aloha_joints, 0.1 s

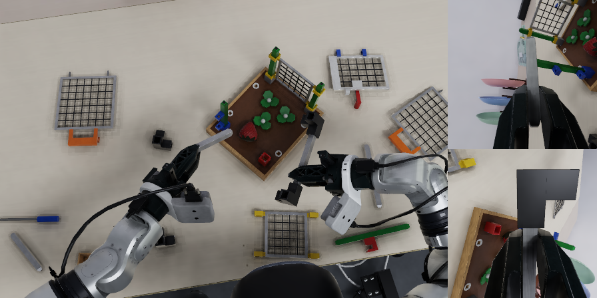R joints -38 -57 12 -3 -3 -50 64, 263 -75 141, 18 79 -58, 19 55 81, 10. L joints -34 86 -34 -46 -10 19 -1, 304 90 193, 76 -60 -25, -38 -10 -92, 9. Camera 81 62 938, 29 -2 -96, -8 -100 0
[-0.598, 1.497, -0.591, -0.807, -0.179, 0.333, -0.021, 0.11, -0.667, -1.000, 0.207, -0.044, -0.046, -0.870, 1.123, 0.12]

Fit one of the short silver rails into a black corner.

[-0.754, 1.562, -0.605, -0.780, 0.022, 0.111, -0.248, 0.00, -0.657, -1.015, 0.175, -0.049, -0.065, -0.879, 1.109, 0.00]
